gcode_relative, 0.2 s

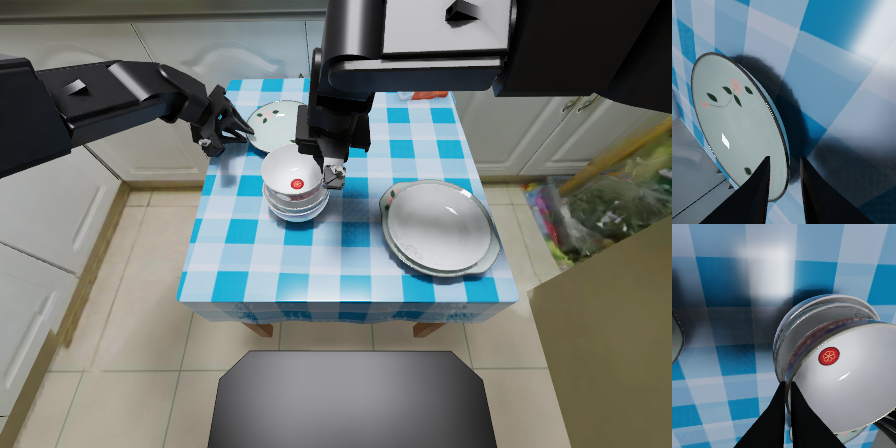R 538 47 108, 1 17 -99, 0 99 17, 4. L 689 222 35, 21 -59 -78, -27 73 -62, 24. Base. Camera 218 26 489, 49 1 -87, 0 -100 -1

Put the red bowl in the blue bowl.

T1 G91 G1 X0.8 Y1.1 Z-11.9 A0.3 B-0.3 C-0.1 S0.0
T2 G91 G1 X1.7 Y-5.2 Z-7.7 A0.0 B0.1 C0.0 S25.5
